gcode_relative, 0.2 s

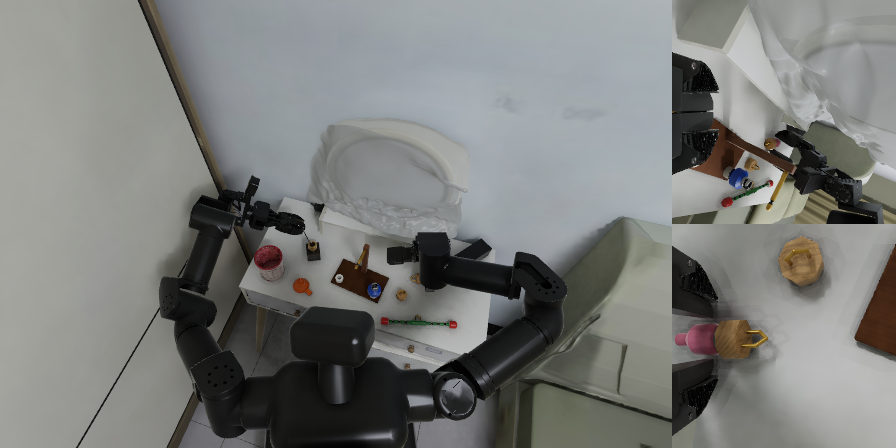R 412 -310 15, 7 -15 -99, 99 -10 8, 38. L 554 105 144, -10 -93 -36, -96 -2 30, 1. Camera -157 -5 1175, 57 0 -82, -3 -100 -2

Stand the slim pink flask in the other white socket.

T1 G91 G1 X0.5 Y-1.6 Z1.2 A-0.1 B-0.2 C-0.2 S0.0
T2 G91 G1 X-3.2 Y14.4 Z20.3 A0.9 B-1.2 C-0.1 S0.0
